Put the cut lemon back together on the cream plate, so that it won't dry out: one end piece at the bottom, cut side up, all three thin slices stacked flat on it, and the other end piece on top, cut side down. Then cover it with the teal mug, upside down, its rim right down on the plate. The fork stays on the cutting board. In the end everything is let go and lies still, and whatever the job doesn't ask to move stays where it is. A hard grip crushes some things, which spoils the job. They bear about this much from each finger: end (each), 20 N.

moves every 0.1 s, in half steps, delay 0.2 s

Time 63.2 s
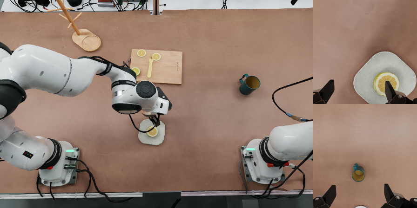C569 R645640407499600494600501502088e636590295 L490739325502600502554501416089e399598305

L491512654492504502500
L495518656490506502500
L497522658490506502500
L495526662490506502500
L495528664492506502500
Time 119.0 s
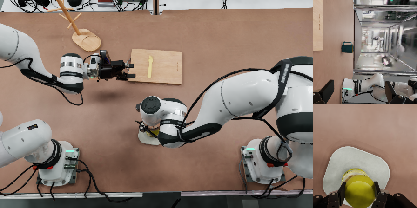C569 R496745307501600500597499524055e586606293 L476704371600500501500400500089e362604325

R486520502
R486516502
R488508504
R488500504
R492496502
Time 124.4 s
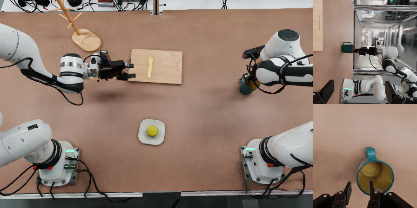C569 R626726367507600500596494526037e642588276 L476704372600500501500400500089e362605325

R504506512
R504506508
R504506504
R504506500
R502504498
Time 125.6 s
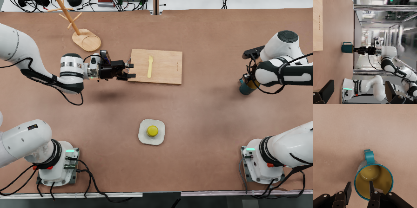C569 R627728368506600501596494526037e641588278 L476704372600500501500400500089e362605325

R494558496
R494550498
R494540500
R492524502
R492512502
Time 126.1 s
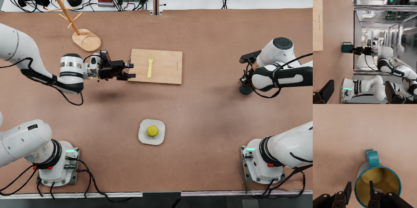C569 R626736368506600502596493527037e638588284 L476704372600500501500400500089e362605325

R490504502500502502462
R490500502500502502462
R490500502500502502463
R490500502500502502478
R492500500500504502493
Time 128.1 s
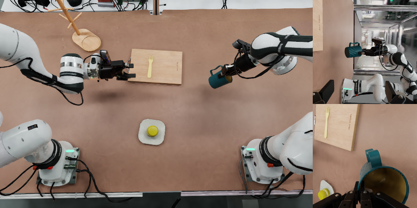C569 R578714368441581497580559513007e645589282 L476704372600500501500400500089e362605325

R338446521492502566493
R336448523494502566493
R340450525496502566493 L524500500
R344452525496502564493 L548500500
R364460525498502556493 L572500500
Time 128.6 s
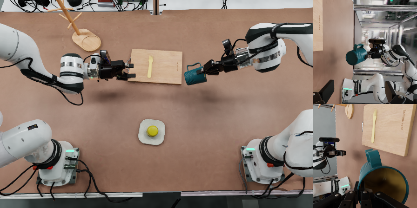C569 R551705368413550497549587505007e637589290 L476704372600500501500400500089e362605325

R382464521498502548493 L588502503
R406470515500500536493 L586504505
R426470510500498530493 L574506508
R446470508502498522493 L556508510
R458468506502498520493 L544508512
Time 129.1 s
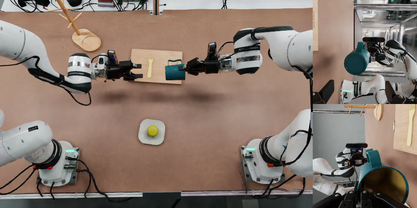C569 R525700371401516500516599499007e616593301 L486704370600501501501400500089e365606327

R472470504502496516493 L530508512
R480472502502496512493 L522506510
R486476502502496510493 L516506508
R488476502502496508493 L514506508
R488476502502496508493 L514506508
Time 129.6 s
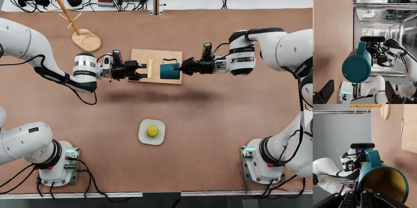C569 R520698372401510500510599498007e611595303 L491704371600500501500400500089e367608330

R488478500502496508493 L514506508
R490482502502498508493 L512504506
R494490502 L508504504
L502504504
L498504502
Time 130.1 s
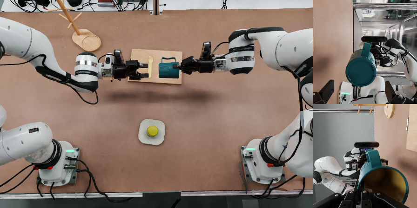C569 R519696372400508499508600499007e611595303 L493704371600500501500400500089e367609331

hold
hold
hold
hold
hold
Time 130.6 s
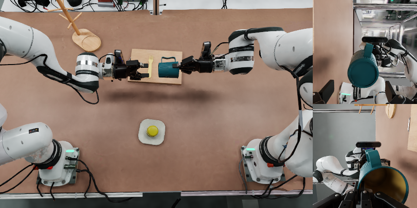C569 R519696372400506499506600499007e611596303 L493705372600500501500400500089e368610332

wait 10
L518498498500498502500
L538500498500496504500
L558500500500494506500
L570502502500494508500
L574504506500496506500
L572504510
L560506514
L552510516
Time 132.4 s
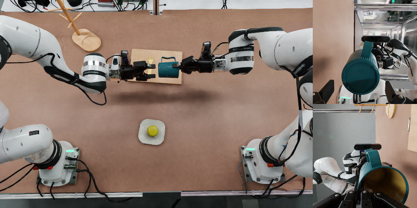C569 R519696372400506499506600499007e611596303 L503704370600502503502400500089e372610332

L540512518
L534512518
L522512518
L516514516
L510514516
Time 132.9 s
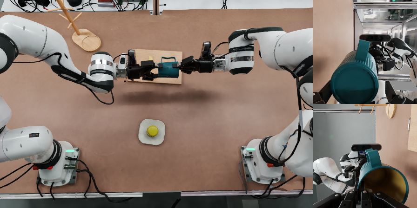C569 R519696372400506499506600499007e611596303 L511702370600502503502400499089e376611333

L508514514
L508514514
L508514514
L508510512
L508506508
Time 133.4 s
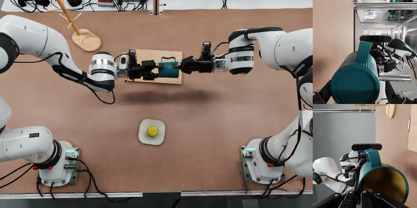C569 R519696372400506499506600499007e611596303 L511703370600502503502400499089e376612333

L504504504
hold
hold
L498496498
L498496498
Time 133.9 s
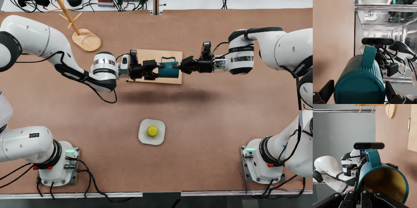C569 R519696372400506499506600499007e611596303 L513705372600502505502400501089e376614336

L496496500
L496498500
L496498500
L496498500
L496498500
L496498500
L496498500
L496498500
L496498500
L496498500
L496498498
L498498498
L498500496
L498500496
L498502496
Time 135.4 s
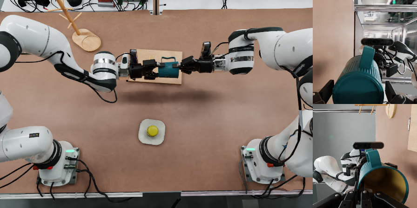C569 R519696372400506499506600499007e611596303 L513704373600502505502400500089e376614336

L498502494
L498502496500500502466
L498500496500500502466
L500498498500500500468
L500498500500500500479
L500498500500500500479
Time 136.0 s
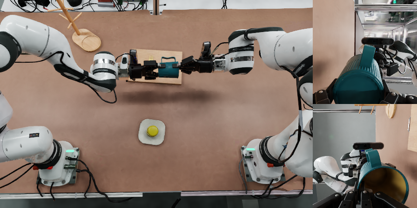C569 R519696372400506499506600499007e611596303 L512704372600503505503400500076e376614336

L500498500500500500479
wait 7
L502500500
R502500500500500500518
R502500500500500498518
R502500500500500498518
R502502498500500500509
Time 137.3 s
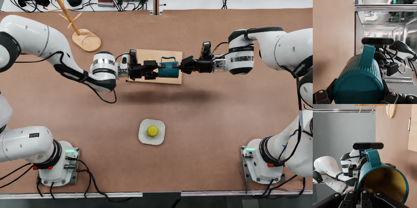C569 R519696372400506499506600500012e611596303 L512704372600503505503400500076e376613335

R524502496
R546504496
R588504499
R620500497
R646494499 L482500492502504504490
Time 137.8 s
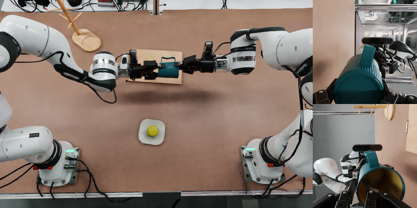C569 R522696373400507501507600499025e613595303 L512704372600503505503400500076e376613335

R658492497 L462500484504506508490
R654490495 L458504458512516524490
R646492493 L458506434520524538490
R620492493502494502500 L465506412526532550490
R600494493502494502500 L471504400532536556490
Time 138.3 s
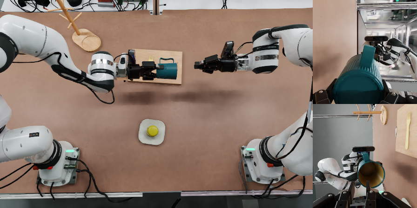C569 R549697374400507501507600499025e621594305 L509705370600508502508400497076e376610332

R572496492502494502500 L471504396534536558490
R556496490500494502500 L471506398536536558490
R542498490500494502500 L471508400536536558490
R534500490500492500500 L471508404536536558490
R524500492500492500500 L473508408536536558490
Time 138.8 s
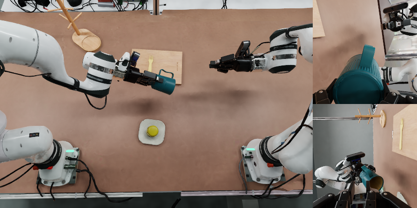C569 R565697375400507502507600499025e627593306 L505707352590541486537410476076e381597312

R518502492500494500500 L473508410536536558490
R512500494500494500500 L473506412536536558490
R512502492500494500500 L475506414536536556490
R512502492500494500500 L475504416536534556490
R512500492500494500500 L475504416536534554490
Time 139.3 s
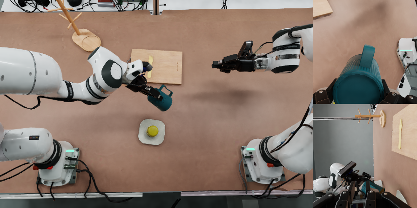C569 R568697375400507502507600499025e627593306 L501710334564574479558436449076e388591289

R510500496 L475504416534536554490
R506502500 L473502416534538556490e508504428
L472500422534536556490e510504444
R498504504 L480492428532536552490
R496504504 L490504442526530542490
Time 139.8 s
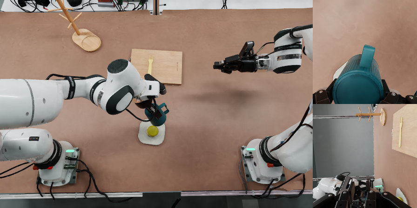C569 R569696373400506500506600499025e628593306 L496713316528595487561472426076e391590273

R496504504 L496514462520526534490
R496506504 L502512486512518522490
R496506502 L508516502504512512490
R498508502 L516514512502510504490
R500508502 L520510516504508500490
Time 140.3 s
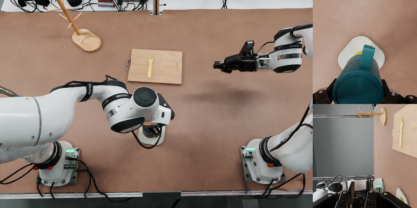C569 R569696374400506500506600500025e628593306 L491720303501600499554498416076e395592268

R500506502 L526508514504510498490
R500504502 L530496512504510496490
L534486512504510494490
L538478512502510492490
L540472510500510490490
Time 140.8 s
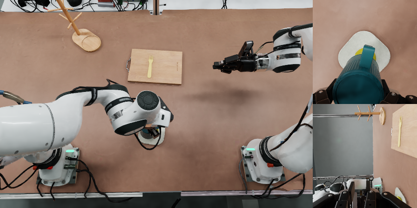C569 R569697374400507499507600499025e627594307 L488726304496600499554501416076e400594265

L540470510500512490490
L540468510500512490490
L534472506498508492490
L524478504498506494490
L512486500
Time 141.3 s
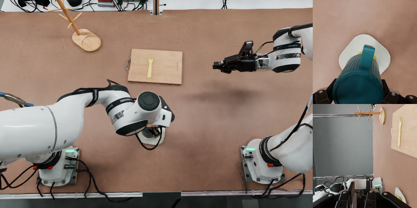C569 R569697374400507499507600499025e627594307 L490726305498600501552502415076e401594264

L502494498
L496498496
L494500496
L494500496
L494500494
L494500494
L496500494
L496500494
L498500494
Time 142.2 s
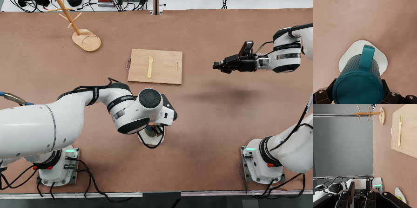C569 R569697374400507499507600499025e627594307 L493723306501600501550501414076e401594264

L498500494
L498500494
L498500496
hold
hold
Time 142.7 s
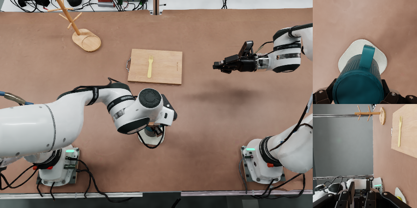C569 R569697374400507499507600499025e627594307 L493723305500600500550500414076e401594265

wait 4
L502506502
L502512502
L502512502
L504518504
L506522506
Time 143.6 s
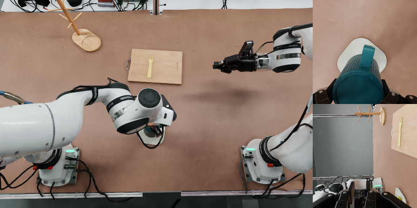C569 R569697374400507499507600499025e627594307 L492723305500600499550499413076e400594265

L506522508
L508524514
L508528516506498500490
L508526518506498500490
L508530520508498500490
